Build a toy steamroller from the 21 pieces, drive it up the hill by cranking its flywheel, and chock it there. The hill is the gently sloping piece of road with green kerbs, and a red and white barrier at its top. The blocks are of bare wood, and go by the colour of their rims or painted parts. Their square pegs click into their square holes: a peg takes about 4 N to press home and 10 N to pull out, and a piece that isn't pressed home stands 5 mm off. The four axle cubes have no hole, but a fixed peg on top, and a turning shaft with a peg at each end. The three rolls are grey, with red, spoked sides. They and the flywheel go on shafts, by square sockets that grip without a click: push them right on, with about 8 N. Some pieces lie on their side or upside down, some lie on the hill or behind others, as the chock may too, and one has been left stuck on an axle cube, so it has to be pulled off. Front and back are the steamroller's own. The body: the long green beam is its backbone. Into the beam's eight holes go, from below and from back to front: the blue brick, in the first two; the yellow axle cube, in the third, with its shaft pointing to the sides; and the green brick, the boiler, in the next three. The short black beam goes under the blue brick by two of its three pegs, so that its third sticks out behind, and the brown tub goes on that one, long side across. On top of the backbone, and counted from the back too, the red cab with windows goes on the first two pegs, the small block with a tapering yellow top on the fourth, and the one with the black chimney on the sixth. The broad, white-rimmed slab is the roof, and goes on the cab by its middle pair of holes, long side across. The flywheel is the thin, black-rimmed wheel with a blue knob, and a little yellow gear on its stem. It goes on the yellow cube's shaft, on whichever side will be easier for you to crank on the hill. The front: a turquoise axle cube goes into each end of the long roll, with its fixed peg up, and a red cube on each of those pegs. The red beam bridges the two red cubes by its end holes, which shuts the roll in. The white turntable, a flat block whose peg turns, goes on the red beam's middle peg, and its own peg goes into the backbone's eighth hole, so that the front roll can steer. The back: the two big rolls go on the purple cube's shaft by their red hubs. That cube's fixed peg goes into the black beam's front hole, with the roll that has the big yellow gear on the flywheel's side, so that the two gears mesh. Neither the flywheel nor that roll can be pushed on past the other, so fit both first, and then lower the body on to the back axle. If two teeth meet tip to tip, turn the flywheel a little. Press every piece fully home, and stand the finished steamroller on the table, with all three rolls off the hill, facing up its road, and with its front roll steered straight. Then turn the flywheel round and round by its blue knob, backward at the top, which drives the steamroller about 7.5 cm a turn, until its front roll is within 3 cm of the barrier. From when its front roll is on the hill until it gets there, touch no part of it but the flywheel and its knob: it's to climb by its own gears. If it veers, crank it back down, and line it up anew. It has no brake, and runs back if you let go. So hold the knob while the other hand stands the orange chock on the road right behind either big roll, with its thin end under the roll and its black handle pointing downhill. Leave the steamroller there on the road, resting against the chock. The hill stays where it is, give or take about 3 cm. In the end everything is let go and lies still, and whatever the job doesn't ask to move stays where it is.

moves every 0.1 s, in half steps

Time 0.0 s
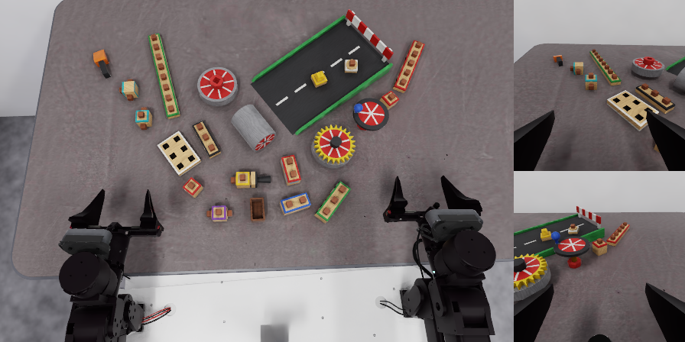C573 R584662300498526597600499502092 L434662292502522598600496499092

R506482498487502499500 L516492498488506492462
R510466494472504501500 L535484495474512485462
R516446496458508502500 L552472496459516478475
R518448497445510503500 L564472498449518475493
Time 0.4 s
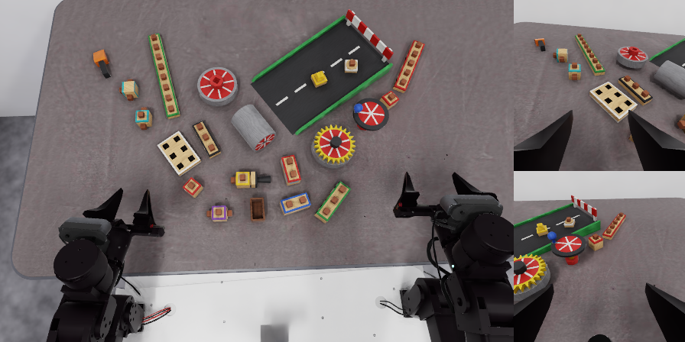C573 R585654300501540592600500499092 L439659291511536593599488493055

R520452502445510503500 L569476500443516478500
R521464504447510502500 L572480501441512483500
R516478502458508502500 L575486504441510487500
R512486502467506503500 L578490505441508492500
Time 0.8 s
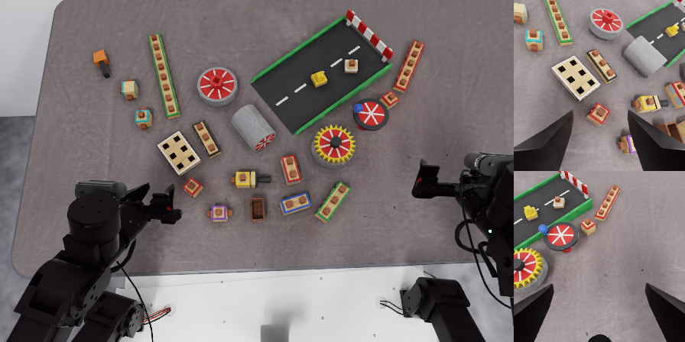C573 R589644302504568573600501494092 L456653292527568568595472491054

R507498497481504501500 L582498506442506500500
R505504496491504499500 L586502504443504504500
R505506496 L588512499446502511500
R504502498 L588518494448502515500
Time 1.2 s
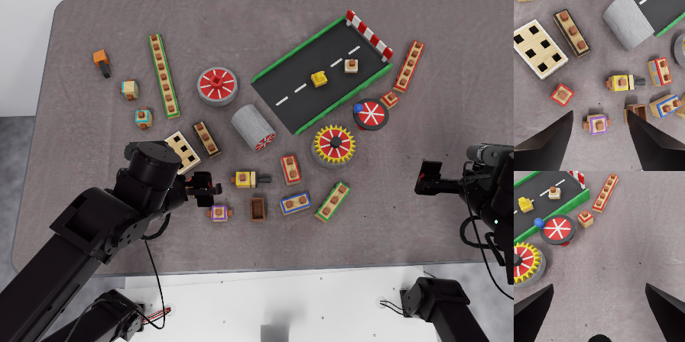C573 R589644302505572569600500493092 L474653294527588539596473496054

L588526488453500521500
L588532482454500525500
L585542474460500529500
L580552470463500532500
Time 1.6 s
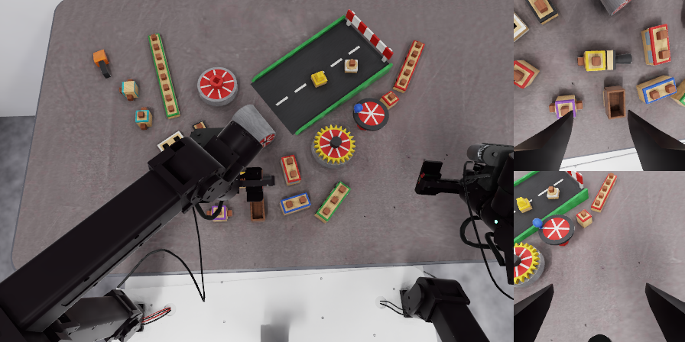C573 R590644301505572569600500492092 L492660291513598512599487500054

L563564470471498529500
L550572473478498526500
L522566485490498517500
L503558492497498508500
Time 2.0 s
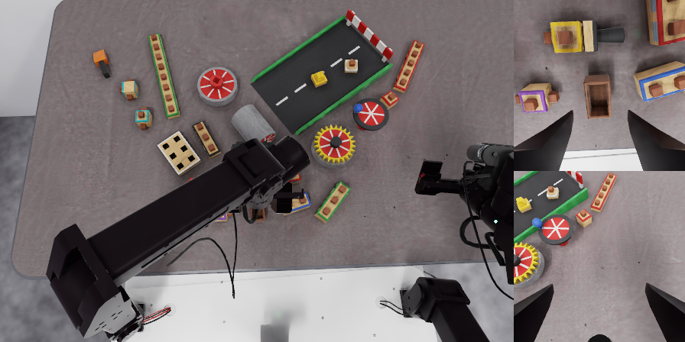C573 R590644301505572569600500492092 L501672286501600500600499500054

L496534502
L498516505
L497506503
L494504502
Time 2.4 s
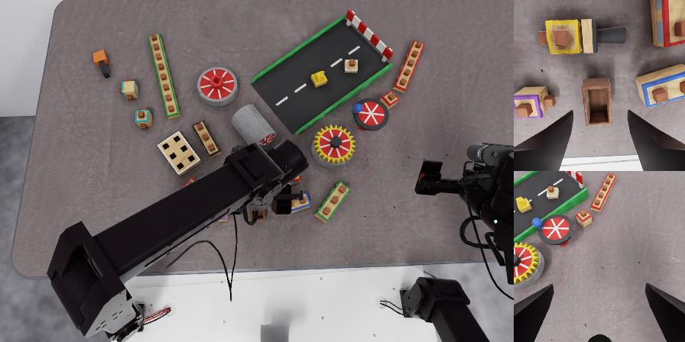C573 R590644301505572569600500492092 L501674286501600500600499501054

L494506500
L494504500
L496502502
hold
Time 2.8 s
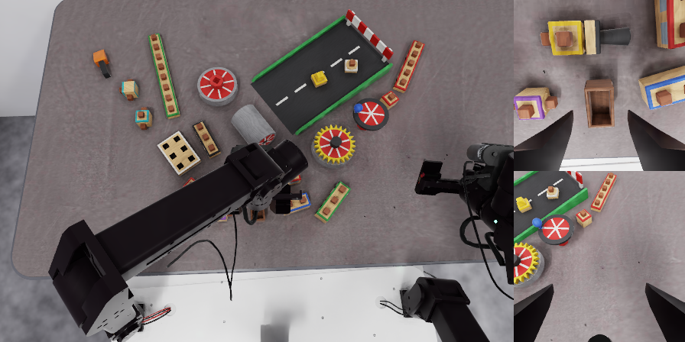C573 R590644301505572569600500492092 L501675287500600500600500501054

hold
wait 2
L501516497500496500500
L502530495500492500500
L502532495500490500500
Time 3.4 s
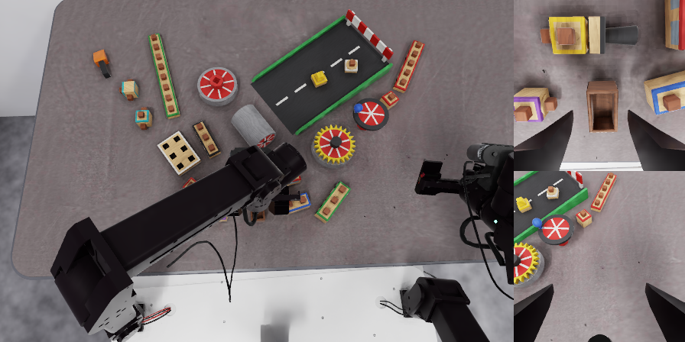C573 R590644301505572569600500492092 L500678286499600499600501504054

L504526498501494497500
L504522500
L504520500
L504518500
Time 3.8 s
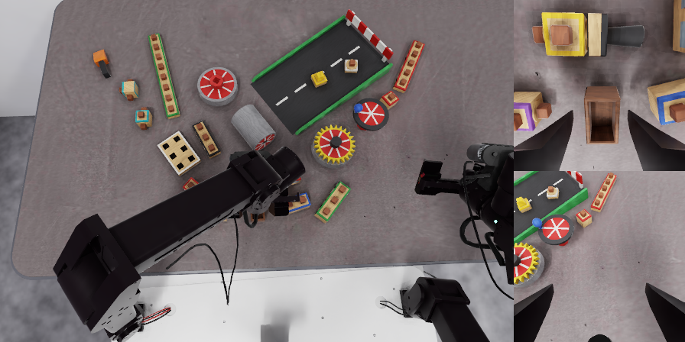C573 R590644301505572569600500492092 L500682286500600500600500506054

L502518499
L502512499
L502512499
L502514499
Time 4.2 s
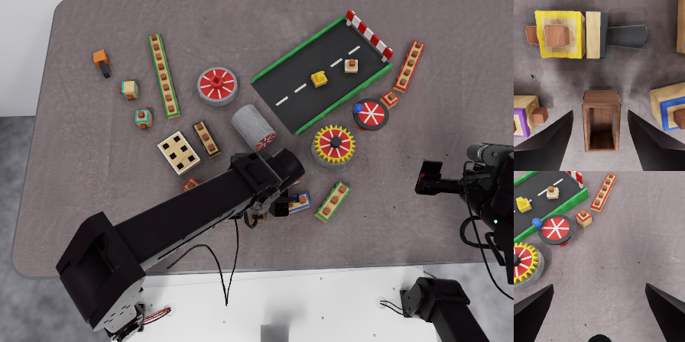C573 R590644301505572569600500492092 L500684286500600500600500506054

L502512499
L502506499
hold
L499502498500500500460
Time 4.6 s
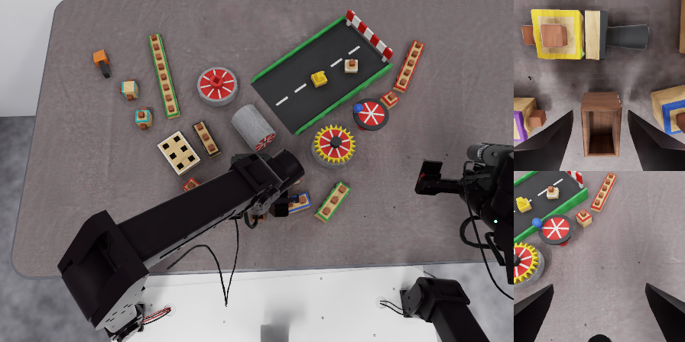C573 R590644301505572569600500492092 L500685286500600500600500506047

L499502498500500500460
L500502500500500500460
L502502499500500500470
L502500499500500500470
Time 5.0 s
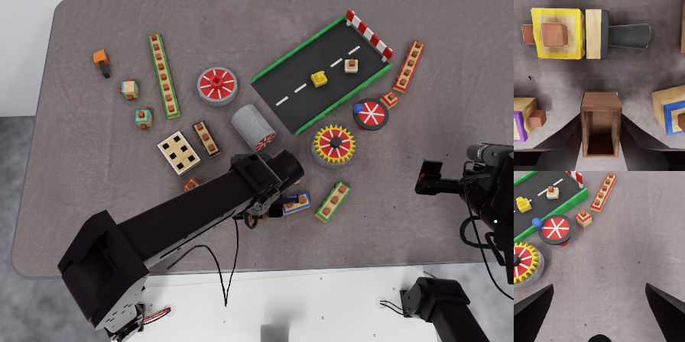C573 R590644301505572569600500492092 L500685286500600500600500506031

L502500499500500500470
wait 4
L503470501
L503440501
L490426519498514501490
L478426535497528503490
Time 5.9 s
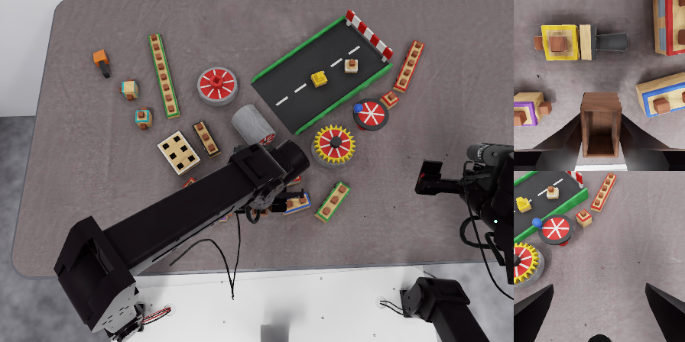C573 R590644301505572569600500492092 L501675289501600501600499501031

L465448553498542505490
L459470560498552505490
L456484561498558505490
L455488564498558505490
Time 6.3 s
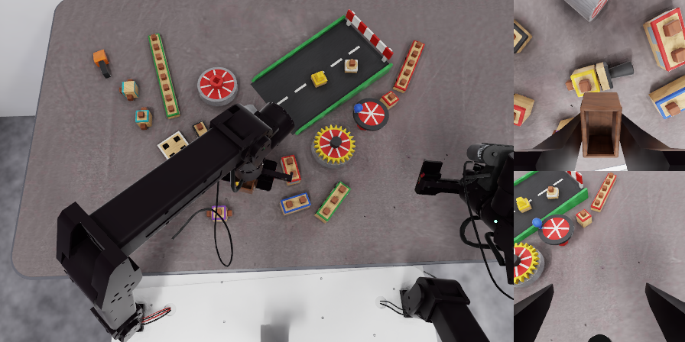C573 R590644301505572569600500492092 L495669301499600500596501472031

L452490563498560505490
L449492562498560505490
L446492559497558503490
L445494557497558503490
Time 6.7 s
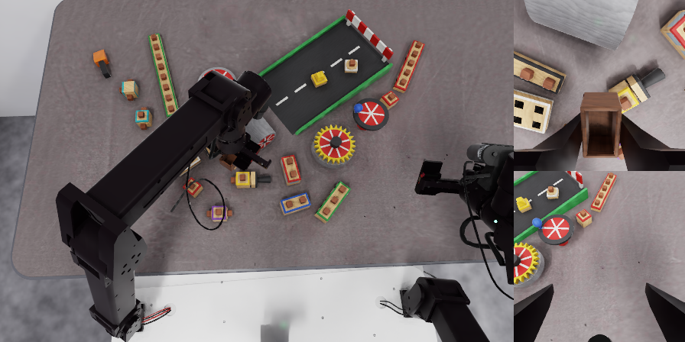C573 R590644301505572569600500492092 L485668313497600500581502441031

L442498554497558503490
L439500553496558502490
L446514543496552502490
L452526537496546500490
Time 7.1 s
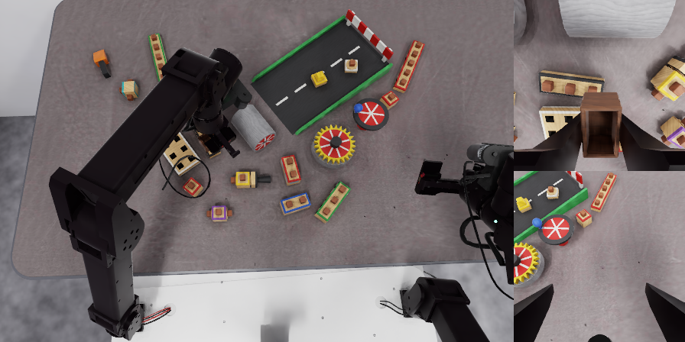C573 R590644301505572569600500492092 L474670323495600499558502419031

L473538519496528500490
L491544506497514499490
L504528498499506498490
L504510500
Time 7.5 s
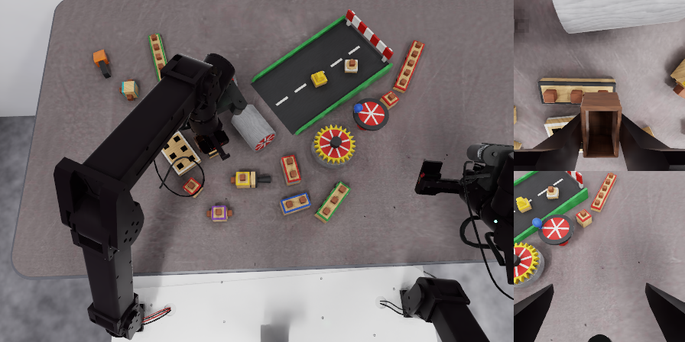C573 R590644301505572569600500492092 L471676325494600498551501414031

hold
hold
hold
L503504497500502496490
L505510496501502493490
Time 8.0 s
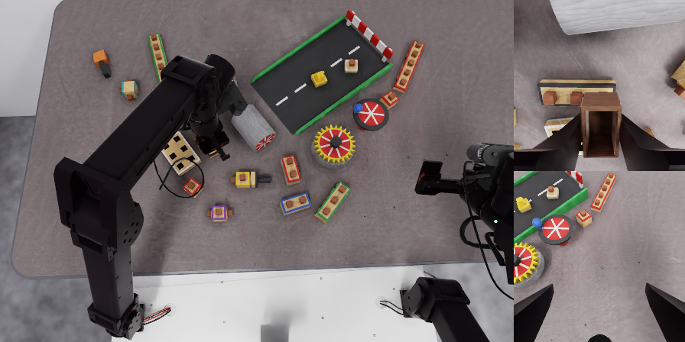C573 R590644301505572569600500492092 L471677324495600499550501414031

L507510497501502491490
L506502500501502493490
L504498500
L502496499
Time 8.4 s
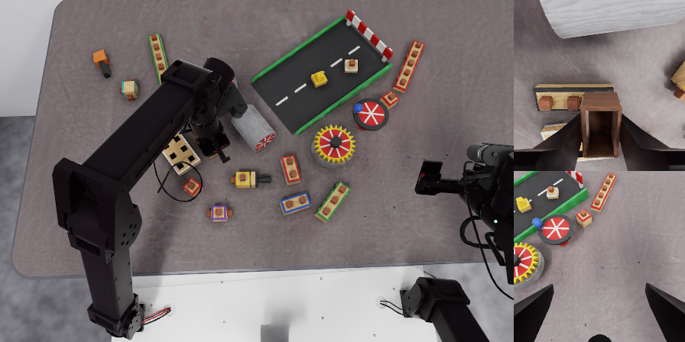C573 R590644301505572569600500492092 L472678324497600499549501413031

hold
hold
hold
hold
hold
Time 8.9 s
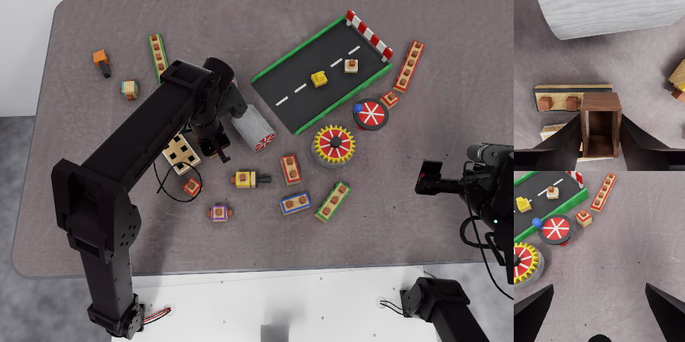C573 R590644301505572569600500492092 L473678324498600499549500413031

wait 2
L500502500
L498502501
L499504503
L498506501
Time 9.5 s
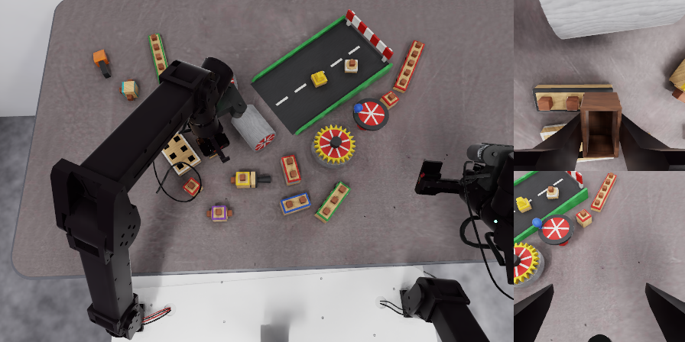C573 R590644301505572569600500492092 L472678324498600499549500413031

L500508500
L500508500
L501506502
L500508500
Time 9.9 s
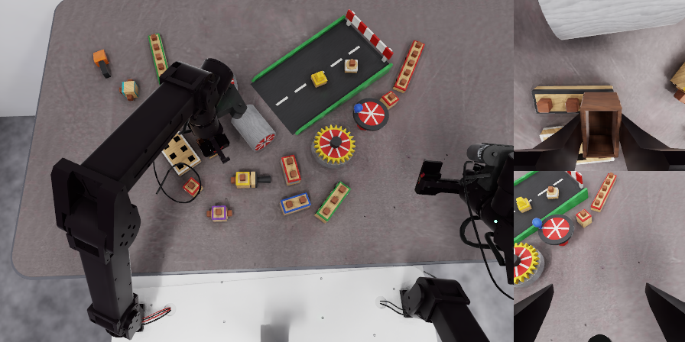C573 R590644301505572569600500492092 L472679324499600500549500413031

L500508500
L500506500
hold
hold
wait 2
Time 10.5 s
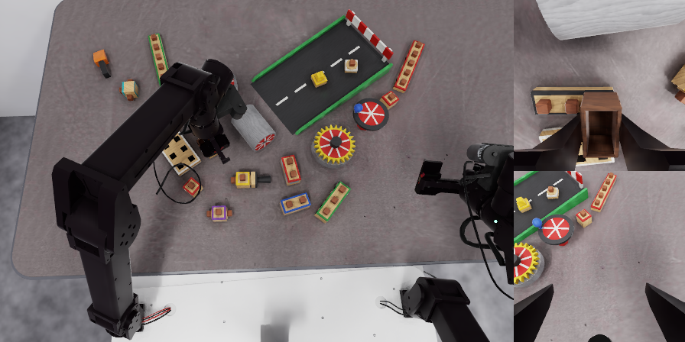C573 R590644301505572569600500492092 L472679324499600500549500413031

hold
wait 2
L499508498
L498514496
L498518496496500502490
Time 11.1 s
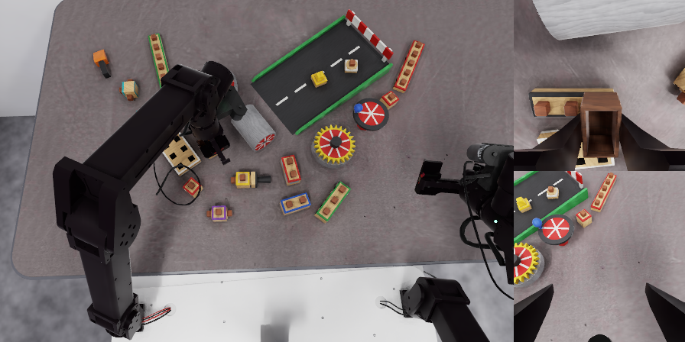C573 R590644301505572569600500492092 L472681324499600500549500413031

L498522494
L498518494
L497518493
L496520491494500502490
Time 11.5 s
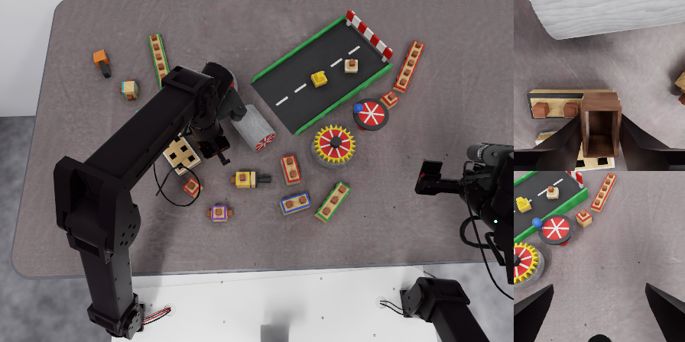C573 R590644301505572569600500492092 L472681324499600500549500413031

L497520493494500502490
L497518493494500502490
L498512496
L499504498498500501490
L500502500
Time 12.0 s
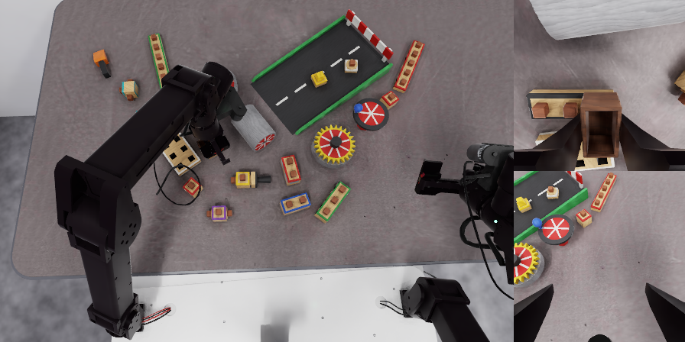C573 R590644301505572569600500492092 L472681324499600499549500413031

L501500502502500499490
hold
hold
hold
